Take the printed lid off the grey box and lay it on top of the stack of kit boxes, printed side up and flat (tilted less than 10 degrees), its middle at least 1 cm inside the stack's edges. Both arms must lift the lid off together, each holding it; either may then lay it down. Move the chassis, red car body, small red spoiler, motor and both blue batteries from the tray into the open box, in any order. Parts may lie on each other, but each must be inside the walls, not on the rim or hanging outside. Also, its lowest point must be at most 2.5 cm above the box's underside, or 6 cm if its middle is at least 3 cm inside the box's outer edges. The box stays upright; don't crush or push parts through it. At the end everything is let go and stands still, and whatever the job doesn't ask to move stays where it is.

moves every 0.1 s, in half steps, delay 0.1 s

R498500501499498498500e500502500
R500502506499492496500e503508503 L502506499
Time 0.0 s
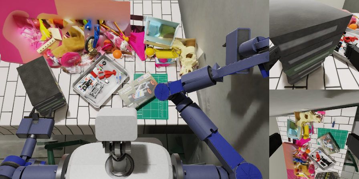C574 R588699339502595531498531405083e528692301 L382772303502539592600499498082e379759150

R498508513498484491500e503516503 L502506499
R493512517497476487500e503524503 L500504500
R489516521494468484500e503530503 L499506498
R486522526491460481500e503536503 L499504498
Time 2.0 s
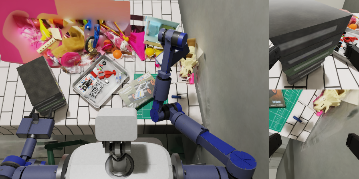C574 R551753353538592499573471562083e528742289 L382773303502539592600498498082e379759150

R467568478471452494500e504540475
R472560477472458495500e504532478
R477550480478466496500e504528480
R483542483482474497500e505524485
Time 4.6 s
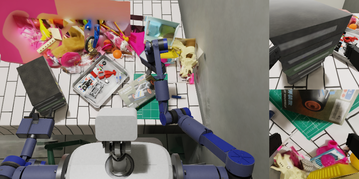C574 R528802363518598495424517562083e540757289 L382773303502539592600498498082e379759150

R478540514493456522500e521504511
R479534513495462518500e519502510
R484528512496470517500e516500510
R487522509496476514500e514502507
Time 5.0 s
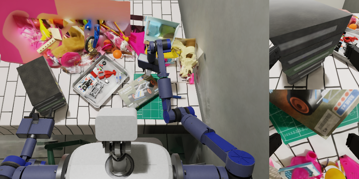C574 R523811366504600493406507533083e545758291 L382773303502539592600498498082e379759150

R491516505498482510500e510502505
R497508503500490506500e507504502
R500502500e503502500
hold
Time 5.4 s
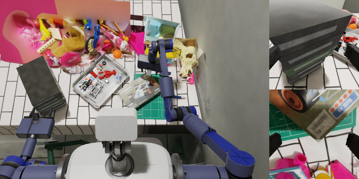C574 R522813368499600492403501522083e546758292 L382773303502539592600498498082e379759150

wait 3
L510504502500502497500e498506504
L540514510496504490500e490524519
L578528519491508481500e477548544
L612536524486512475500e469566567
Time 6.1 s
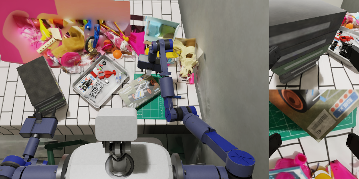C574 R522813368499600492403501522083e546758292 L389775304506542591600492497082e378762153

L633542521482514476500e463578588
L645544514480518480500e458578604
L644548501477518486500e457574618
L630554487476514494500e456566629
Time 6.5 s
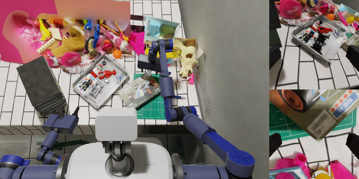C574 R522813368499600492403501522083e546758292 L418786307524553581596473489082e370777172

L603560481477510504500e456554632
L571562478479506513500e460542633
L541558477485500519500e464528625
L514554482490496522500e468516608
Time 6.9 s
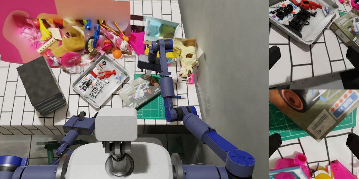C574 R522813368499600492403501522083e546758292 L439800301527568569596474489082e361788198

L496544493494496521500e473508590
L487530498498496515500e479502567
L489516499499496508500e486500539
L496506501e496500514
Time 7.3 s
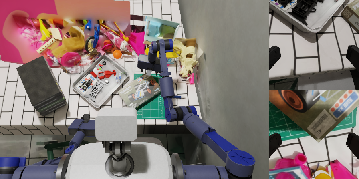C574 R522813368499600492403501522083e546758292 L439808299515573566599486493082e356790216

hold
hold
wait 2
L507498502e501500507
L524494509500506494500e497500527
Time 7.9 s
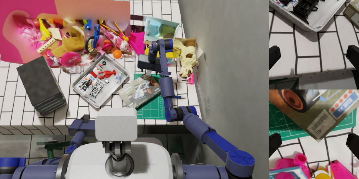C574 R522813368499600492403501522083e546758292 L438809299514573566599487493082e355790218

L544490517501514489500e488498553
L560486519501518486500e486494578
L571482520500520484500e484488600
L575482516497524484500e481478615
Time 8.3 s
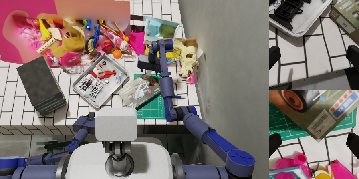C574 R522813368499600492403501522083e546758292 L449807302527572564596478483082e353789231

L573482513495526486500e478466623
L562486510492526488500e476452630
L549492507486524491500e475438629
L532494506485518495500e476426625
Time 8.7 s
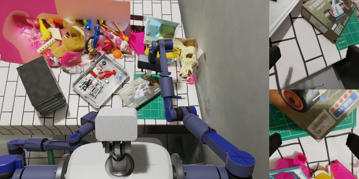C574 R522813368499600492403501522083e546758292 L464805303546572552588466467082e348781257

L515496508485514498500e477416616
L502500509483512502500e477410601
L491498511481506503500e482410588
L483496515483500505500e481412572
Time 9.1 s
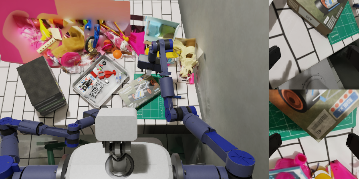C574 R522813368499600492403501522083e546758292 L467805303552577536584460464082e343764280

L479496516486498505500e484420557
L479496513487498503500e484432543
L482496510490496504500e488448529
L488496508e495470515
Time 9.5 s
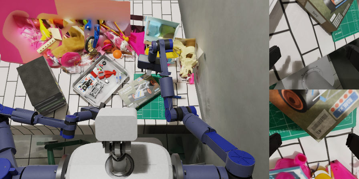C574 R522813368499600492403501522083e546758292 L463805305549583527586459470082e340749291

L495496504e497488505
hold
hold
hold
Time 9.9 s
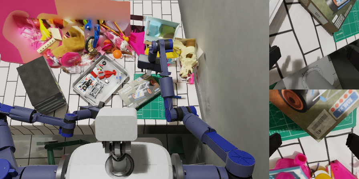C574 R522813368499600492403501522083e546758292 L462804306548583527587459471082e340745294

hold
L508504501497500500500e509496508
L528512499493504504500e535486531
L551522498491508511500e571472557
L568526499489508515500e604454576
L577526499489508521500e631432582
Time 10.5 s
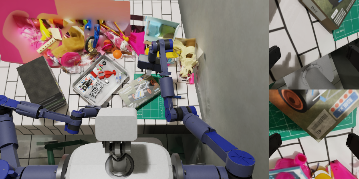C574 R522813368499600492403501522083e546758292 L469808305544587520588462471082e351740302

L578524504490506525500e652410576
L572520509494502529500e665396560
L561514518501500531500e669388538
L552506523505496530500e662390515
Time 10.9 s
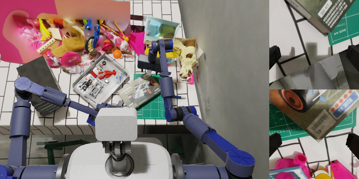C574 R522813368499600492403501522083e546758292 L484814306526596512593478472082e382722316

L545498527508492527500e646400494
L537494526510492520500e625416481
L525492523509492513500e589436477
L513494515505494509500e552464484
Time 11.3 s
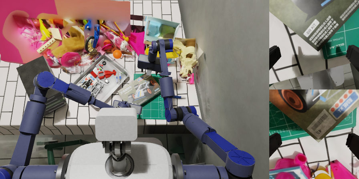C574 R522813368499600492403501522083e546758292 L493815312507598518597497477082e411703316

L507498505e520488493
hold
hold
hold
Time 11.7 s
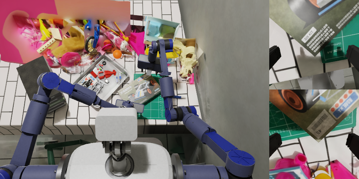C574 R522813368499600492403501522083e547758292 L494814313505598520598500479082e416699314

hold
R498512507500498500495 L498510494500498500495
R498522513500494500495 L496520490500496500495
R498524513500494500495e531496518 L496522490500496500495
R499522514500494500500e537496521 L498522489500494500500
R505516512 L498516491
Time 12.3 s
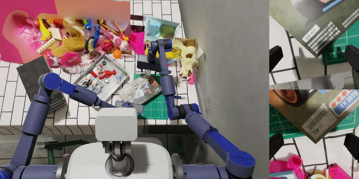C574 R521818370498600491402500519077e550757294 L493817312503598520599500483076e417701314

R501516504 L500520497
R500524500 L501526502
R499528498e529506506 L502528499
R499524498e535504509 L500524500
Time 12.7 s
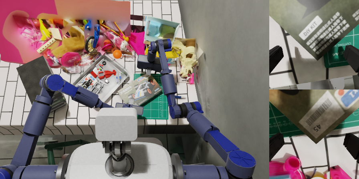C574 R521822371499600492402500517076e552757296 L493822311503598520599500483075e419704313

R502520493 L502520506
R494518487 L506520513
R495512491 L505512509
R500504497500500500495e517502504 L501504502500500500495
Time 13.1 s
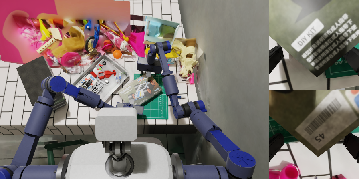C574 R521826370499600492401501517076e556758296 L494826313503598520599500484075e420707313

R500500500500500500495e515500505 L500500500500500500495
R501500502500500500491 L500500500500500500491
R500500500500500500491 L500500500500500500491
R500500500500500500491 L500500500500500500491
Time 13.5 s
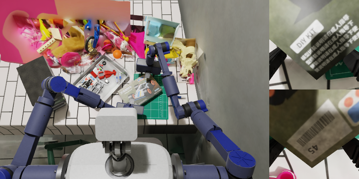C574 R520827368499600491401500517067e558759296 L494827313503598520599500484066e420707313

R500500500500500500491 L502500499500500500491
R500500500500500500491 L500500500500500500491
R500500500500500500491 L500500500500500500491
R500500500500500500491 L500500500500500500491
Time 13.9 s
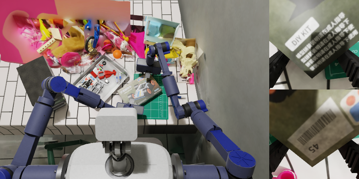C574 R520827369499600492401500517055e558759296 L494827313503598520599500484054e420707313

R500500500500500500491 L500500500500500500491
R500500500500500500491 L500500500500500500491
R500500500500500500491 L500500500500500500491
R500500500500500500491 L500500500500500500491
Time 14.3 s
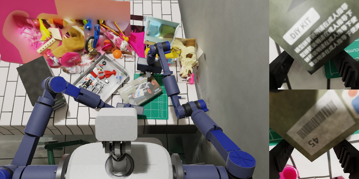C574 R521826370499600493401500517044e558759297 L494827312503598519599500484043e420707313

R500500500500500500491 L500500500500500500491
R500500500500500500491 L500500500500500500491
R500500500500500500491 L500500500500500500491
R499500498500500500491 L501500502500500500491
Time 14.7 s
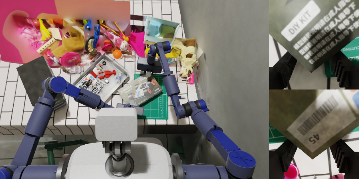C574 R521826371499600494401500517037e558759297 L494828311503598519599500484036e420708313

R499500498500500500491 L501500502502500499491
R499500498500500500491 L500500500502500499491
R499500498500500500491 L501498502500500500491
R499502498498500501491 L500498503500500500491
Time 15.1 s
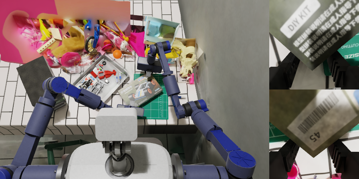C574 R521826371499600494402500517033e558759297 L494828310503598519599500483030e421708312

R500502497498500501491 L500500503500500500491
R500500497500500500495 L501500502500500500491
R497500497500500500495 L500500503500500500491
R497500497500500500495 L500500503501500502495
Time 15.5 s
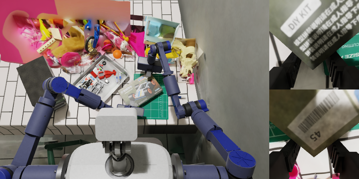C574 R522826371499600494402500518031e558759297 L494828310503598518599500483027e421708312

R499500498500500500506 L500500503503500500495
R498502494 L502498506502500499495
R498502491 L504498507500500500506
R496494493 L502492506
